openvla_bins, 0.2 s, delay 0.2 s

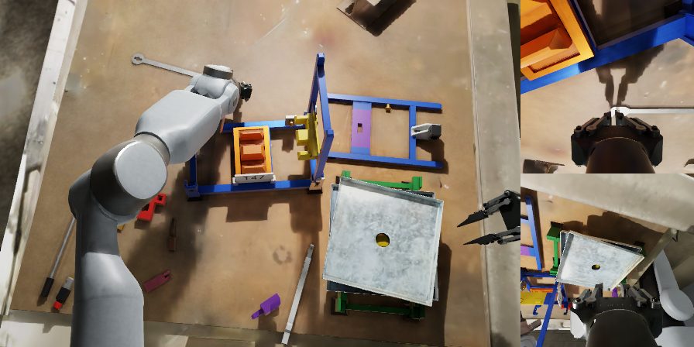R 394 115 945, -63 40 67, 20 91 -36, 33. L -49 -226 1281, 16 -23 96, -96 -28 9, 8. Camera 1149, 0 -32 -95

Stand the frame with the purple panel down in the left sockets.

128 128 128 128 128 128 82 128 128 123 128 128 128 0
